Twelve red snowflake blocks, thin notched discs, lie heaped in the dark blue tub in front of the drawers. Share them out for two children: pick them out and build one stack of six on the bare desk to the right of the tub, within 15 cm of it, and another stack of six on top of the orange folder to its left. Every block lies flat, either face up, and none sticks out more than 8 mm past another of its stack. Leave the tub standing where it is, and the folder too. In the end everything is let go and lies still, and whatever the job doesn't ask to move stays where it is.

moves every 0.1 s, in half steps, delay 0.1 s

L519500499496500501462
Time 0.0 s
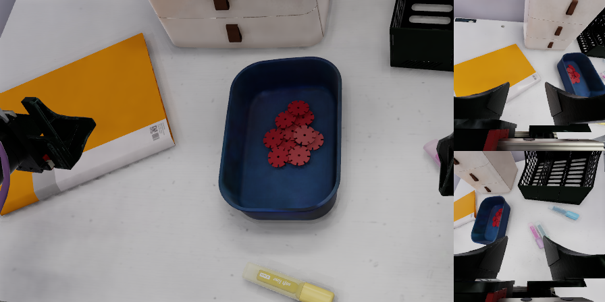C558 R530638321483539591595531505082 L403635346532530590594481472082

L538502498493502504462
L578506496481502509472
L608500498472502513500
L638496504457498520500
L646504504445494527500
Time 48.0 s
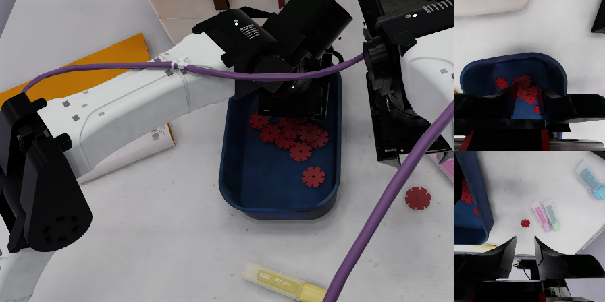C558 R515654324502596528600498500041 L478669357507586550598503480042

L499494502
L499490498
L499488498
L501492498
L499496498
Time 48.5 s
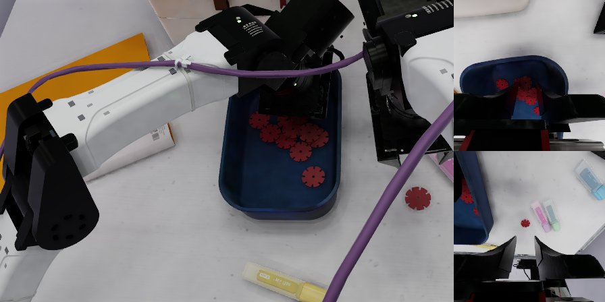C558 R515654324502596528600498500041 L478669357506587549598504480042

L501494498
L502496499
L502496501
L502496501
L502496501
L502496501
hold
L502496501
hold
L501502502
L501506504
L501508504
L501510504
L501510504
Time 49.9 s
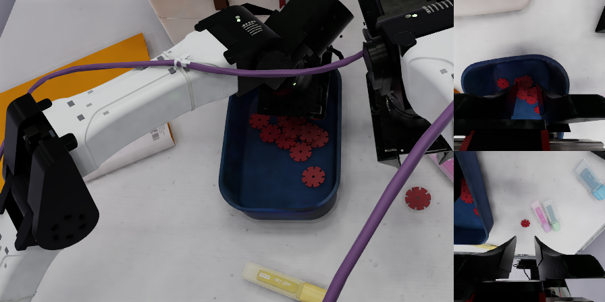C558 R515654324502596528600498500041 L478669357506587549598505480042

L501510502
L499512502
L499512502
L499510502
L498512499
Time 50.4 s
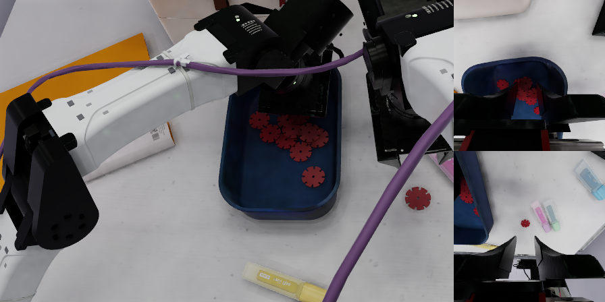C558 R515654324502596528600498500041 L479668358507587550598504480042

L497512497
L497512495
L497512495
L497510495
L499508496
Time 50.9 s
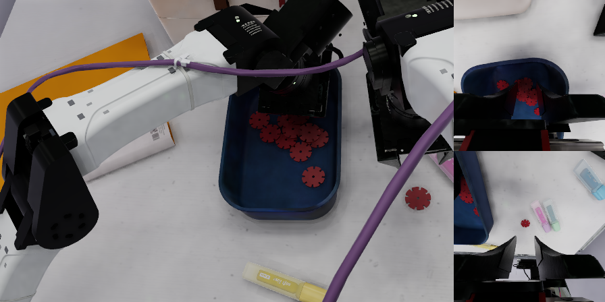C558 R515654324502596528600498500041 L478669358507587550598504480042

L499506496
L501504498
hold
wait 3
L501500498500500500480
L501500498500500500480
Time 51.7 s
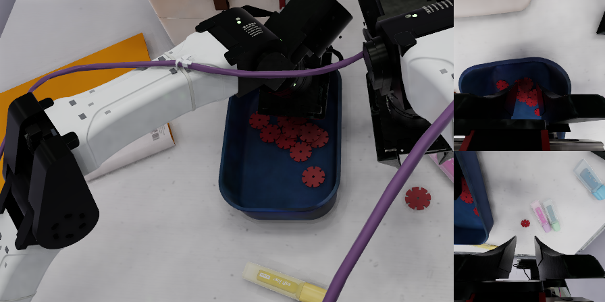C558 R515654324502596528600498500041 L478670358506587549598504480040

L500500500500500500485
L500500500500500500493
L500500500500500500493
L500500500500500500493
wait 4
L500498500
L500494500
L500488500
L500482500
L501464498502500499490
L501448498505500495490
L500406500508502492490
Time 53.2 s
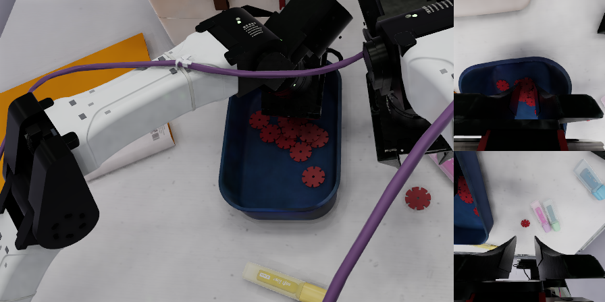C558 R515654324502596528600498500041 L478670358506587549598504480030

L500364500511502489490
R498490501500496500500 L473322501511504489490
R498482501500494500500 L451284504514506485490
R487464503498482499500 L400308504514508485490
R475444508499474498500 L355350507512508487490
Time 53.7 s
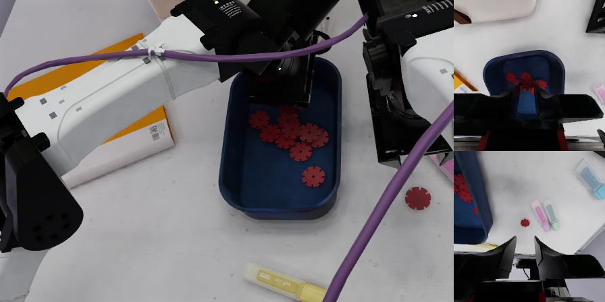C558 R516654324502596527600498501041 L474656357508586550597504478030

R446438517499458498500 L323414502511508490490
R424448519495446497500 L331446511514510485490
R406474512489432495500 L347462513519514482490
R403492507485426494500 L359460516524518480490
R403498507485422494500 L364452522527518476490
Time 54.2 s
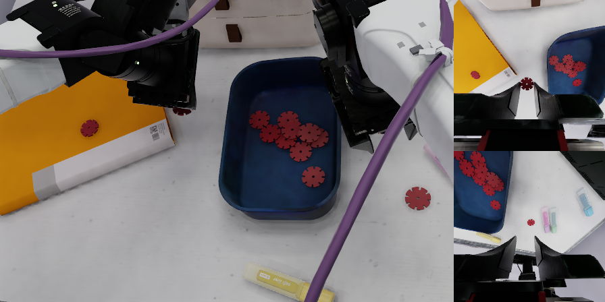C558 R505645328497596526596496527041 L437648355509587548597502477030

R402496509487420494500 L363448524529520477490
R401498513488418497500 L361452523527520478490
R402500511488416497500 L360458519526520482490
R420516514488422497500 L374478514523522485490
R437530518488426497500 L385496511520522489490
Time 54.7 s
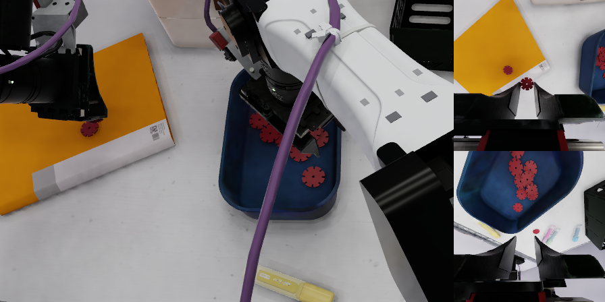C558 R488647330490598516573496569041 L403646356518582554597495476030

R461552514488434497500 L431520509519522493490
R476568512490436497500 L468538510516524494490
R484572504492444498500 L499536512518520494490
R488576497496448501500 L511526520518516494490
R485570494497462503500 L508516525516510494490
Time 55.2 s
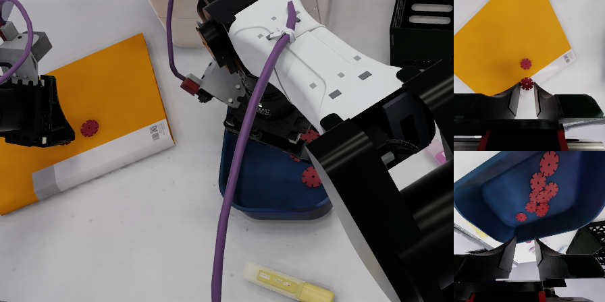C558 R484657332490599505544500590041 L388656354523581554595493470030

R481564495499472504500 L502510525514504495490
R475548500502482507500 L501498521512502495490
R471538499502486507500 L504490518512502495490
R472530495500488506500 L507486514509504496490
R472522495501490504500 L507488512507504496490
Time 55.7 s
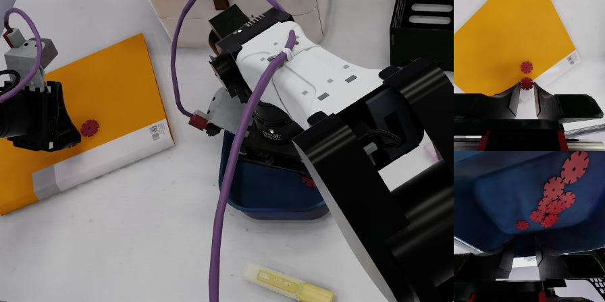C558 R484667331490600503532501595041 L388660356524579556595494468030

R476518496499492504500 L506488510507504496490
R481514495499494504500 L506488510507504496490
R485512494497496503500 L504490507507502496490
R487510494497496503500 L503492505
R488508493497496503500 L501494502
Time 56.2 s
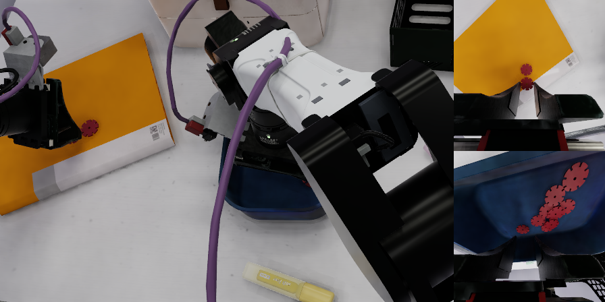C558 R483669331489599504530500595041 L389659357526577558594493467030

R488508493497496503500 L501492502
R489508493 L499492502
R491506494 L500492500
R495504497 L500494500
L500494500
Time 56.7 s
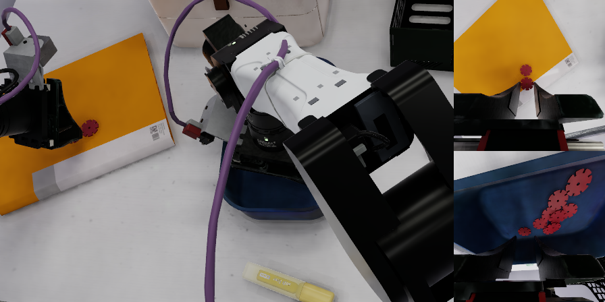C558 R481670330488599502528501596041 L389659357527577558594492466030

L500494500
hold
hold
hold
hold
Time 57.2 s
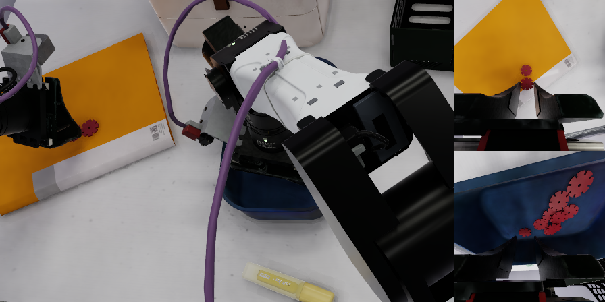C558 R481670330488599502528501596041 L389658357527576559594493466030

R500506500499508498500 L507510512
R500514500499518498500 L514518524498502499490
R499520502499516498500 L517526538
R499520504501514498500 L518534548
R499514504501508498500 L517520546
R501510502502506499500 L516504540507500498490
R501506502502506499500 L513494530507498498490
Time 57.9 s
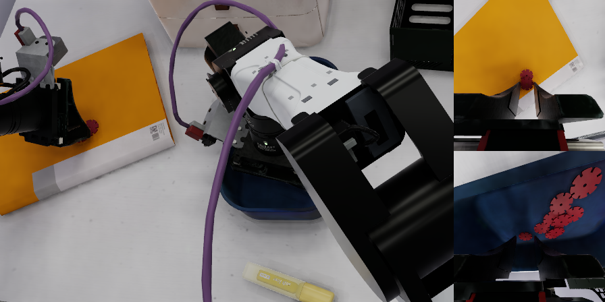C558 R481673330488599501533503594041 L389664360527578557594492466030

R501506502 L510494525507498498490
R501506502 L509502519
R501504502 L510508517
R502504501 L508514515
R501506502 L510518511
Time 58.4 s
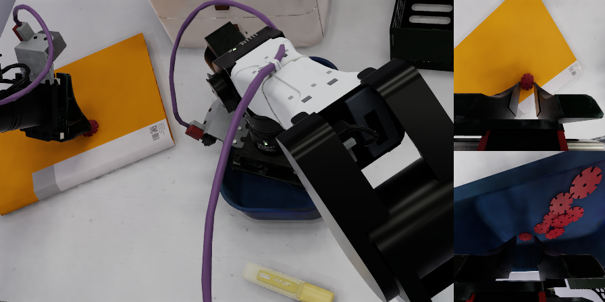C558 R481673330488599501533503594041 L390663363527575560594493466030

R502504501 L509522506
R502504501 L509524505
R502504501 L508522502
R502504501 L508522500494500500490
R502504501 L509522498494500500490
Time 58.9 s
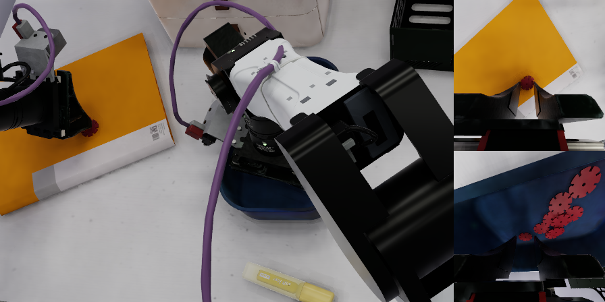C558 R481673330489599502534502594041 L390663364528574561594493466030

R502504501 L509522498494500500490
R502504501 L506518500
R502504501 L504508501
R502504501
R502504501
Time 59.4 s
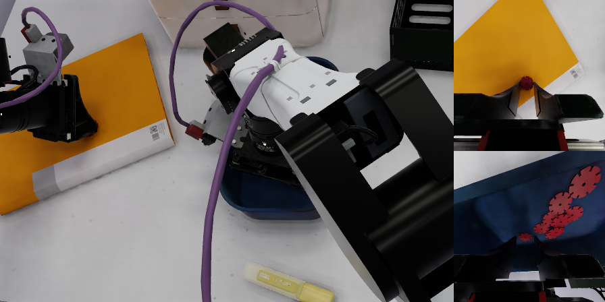C558 R481673330489599502534502594041 L391666364528576559594492466030

R502504501
R502504501
R502504501
R502504501
R502504501
R502504501500502500481 L499498502500500500514
R502504501500502500481 L499498502500500500511
R501504498498502501486 L499498502500500500509
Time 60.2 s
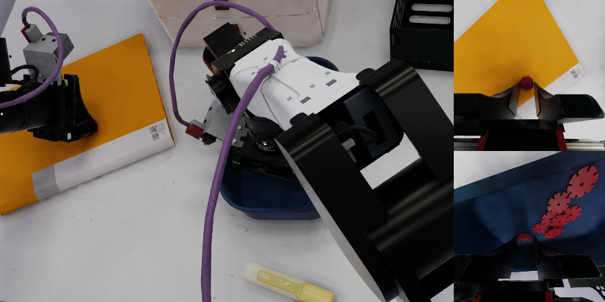C558 R481673331489599503535501594033 L391666364528576559594492466036

R501504496498500501493
R501504496498500501493
R501504496498500501493
R501504496
R501504496
R501504496
R501504496
R499504496
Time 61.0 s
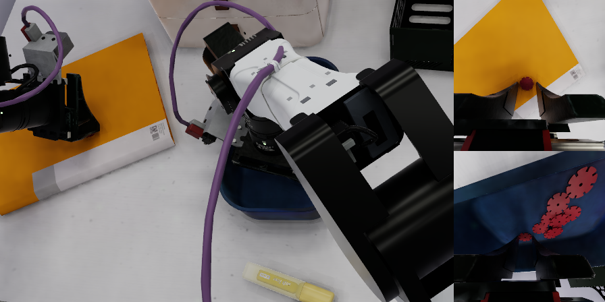C558 R481673331489599503535501594030 L391666364527576559594492466041

R499504496
R499504496
R501504496
R501504496
R501504496
R501504496
R501504496
R501504496
R499502496 L500494500
R499498496 L500488500
R499492496 L498474501500502500500
R501486496 L496460501499506502500
R497472497498506501490 L496428499501516504500
R492458498498510501490 L499402496500528508500
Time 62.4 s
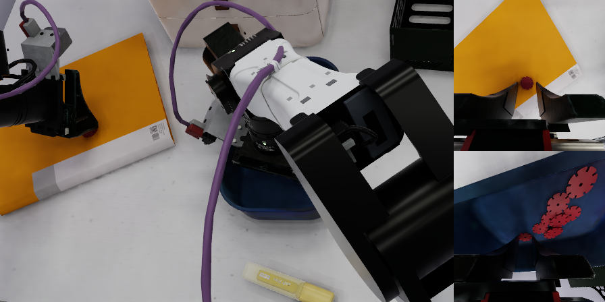C558 R481673331489599503535501594030 L391663365527577558594492466041

R481422503498526501490 L531378485501546513500
R471390509499540502490 L561368475498562516500
R472354511502564501490 L603408455495574519500
R484342500499584498490 L637450437488584522500
R545372471493602496490 L650496428483588526500
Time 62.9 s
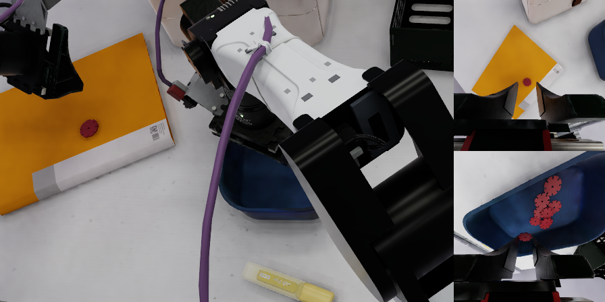C558 R475659334486599508553501585030 L400640368535577553582502442041

R602404451489614493490 L646518433482588530500
R651448431486620490490 L640526442483588531500
R676450439494626490490 L635524445487588532500
R670456452506620491490 L630516448489588532500
R656468457510612492490 L627514449491588533500
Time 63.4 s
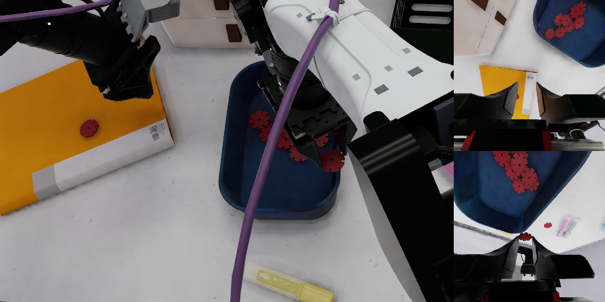C558 R493649325494600503594505532030 L433640361544587525538507408041

R620506470512590493490 L624514448496584530500
R588538482514572493490 L618518447499580527500
R551558497514546493490 L604532451502570523500
R526562513516528494490 L595542461505564520500
R517542529520516495490 L554578477498550524500
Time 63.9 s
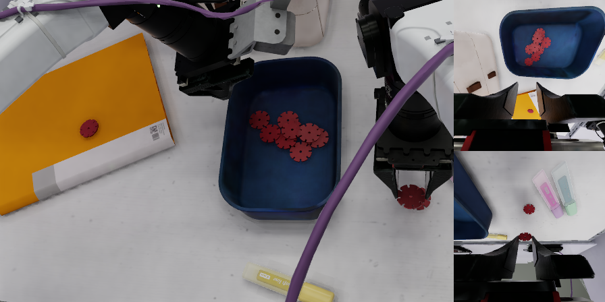C558 R512658314498600501598502482030 L463641356540591506489511401041

R517530538520510495490 L519604491491538527500
R519516536518508494490 L489612493487524526500
R523510529512506493490 L479604486488516522500
R521504522508506492490 L481576485490512514500
R519498515506504491490 L486562484493510511500
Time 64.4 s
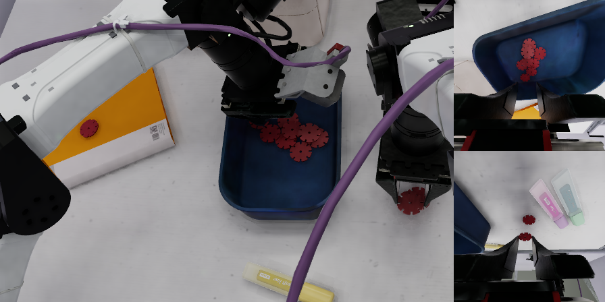C558 R513665317498600507597504477030 L470658354530595495470504405041

R517494513506502491490 L493548488494510507500
R518490511505502491490 L493548486496508507500
R518488511505502491490 L491542487494506507500
R518488511505502491490 L490534485494506507500
R516488510504502493490 L493526488497506505500
